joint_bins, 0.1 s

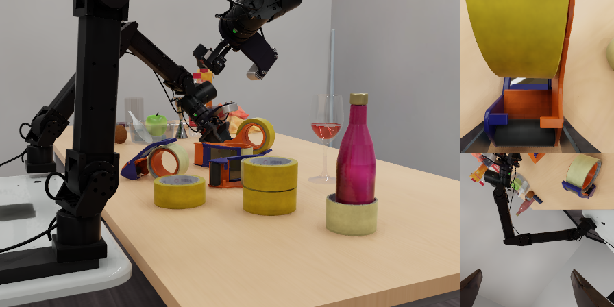R joints 13 93 94 -64 -65 71, 305 -75 302, -5 93 -37, -70 -30 -65, 87. L joints 17 131 97 -30 41 54, 526 351 27, 49 -53 -70, -72 -69 2, 60. Camera -103 -1048 288, 41 89 -18, 91 -42 0

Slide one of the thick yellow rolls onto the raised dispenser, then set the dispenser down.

128 128 128 128 128 128 254 128 128 128 128 128 128 55
